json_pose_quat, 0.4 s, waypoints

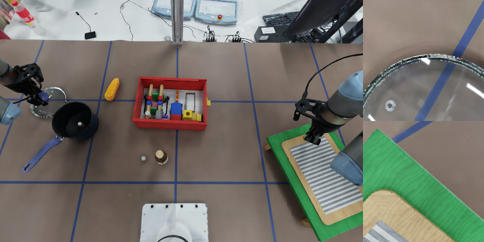R 367 -524 155, -13 -22 -97, 86 -51 0, 20. L 585 635 53, 0 0 -100, -87 -49 0, 63. Camera 188 -20 788, 36 -1 -93, 0 -100 1
{"right": {"position": [0.367, -0.524, 0.155], "rotation": [0.063, 0.862, 0.490, -0.111], "gripper": 0.020}, "left": {"position": [0.585, 0.635, 0.053], "rotation": [0.001, -0.864, 0.503, -0.002], "gripper": 0.063}}

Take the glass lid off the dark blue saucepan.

{"right": {"gripper": 0.000}, "left": {"position": [0.585, 0.633, 0.048], "rotation": [0.001, -0.864, 0.504, -0.002], "gripper": 0.023}}
